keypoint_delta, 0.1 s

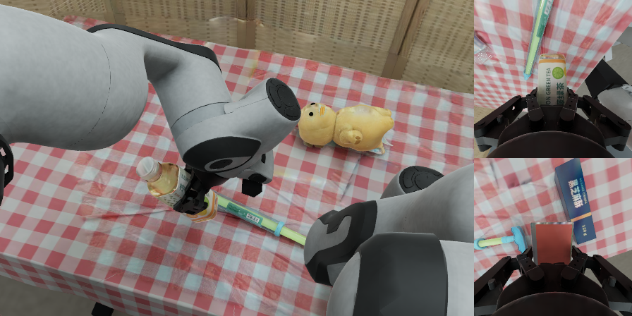R 247 860 319, 1 100 0, 80 -1 -60, 80. L -102 786 458, -51 86 5, -6 2 -100, 56. Camera 927, 0 83 56, 100 0 0

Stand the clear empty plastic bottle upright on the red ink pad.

R492522494533499477468500525 L489508492480484542477486462
